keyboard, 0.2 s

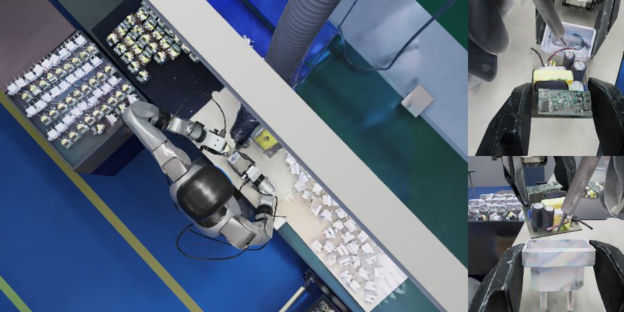R 6 1456 116, -74 -8 67, 67 2 74, 43. L -37 1428 148, 64 71 -31, -44 1 -90, 35. Camera 1514, 0 100 8, 100 0 0

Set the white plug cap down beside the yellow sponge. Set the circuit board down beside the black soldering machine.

R> x11 L> a4 s3 e2 x10
